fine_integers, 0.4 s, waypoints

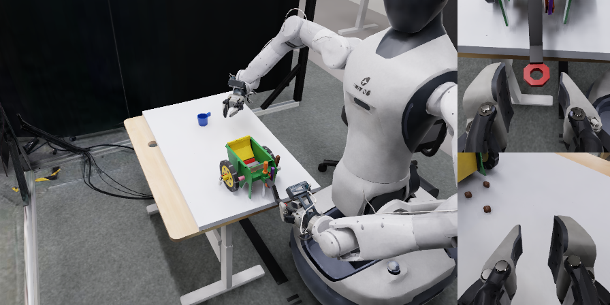R 344 -493 123, 73 65 -21, 67 -75 0, 24. L 369 37 85, 8 -94 -34, -100 -8 -1, 42. Camera 880 695 971, -32 -71 -63, -91 41 0
34390,-49259,12288,-20011,-7628,-16221,2395,36889,3674,8540,15226,-14198,10855,4156

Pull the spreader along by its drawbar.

34410,-49264,12313,-20000,-7622,-16219,2426,36975,2652,7373,15256,-14253,10831,4192
